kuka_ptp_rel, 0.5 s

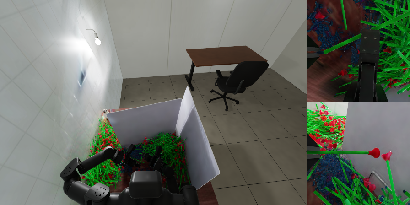R joints 6 -2 19 -123 -85 45 -48, 379 68 192, 56 64 -53, -5 -61 -79, 6. L joints -59 67 -72 -122 122 55 21, 287 103 185, -5 -61 -79, -50 -68 54, 3. Camera -60 -59 1338, 69 3 -73, 2 -100 -2

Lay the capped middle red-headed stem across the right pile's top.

R: PTP_REL {A1 0.01, A2 -0.06, A3 0.04, A4 -0.02, A5 0.02, A6 -0.06, A7 0.10}
R: GRIP(0.0)
L: PTP_REL {A1 0.24, A2 -0.08, A3 -1.43, A4 1.28, A5 12.10, A6 -4.52, A7 9.43}
L: GRIP(0.0)
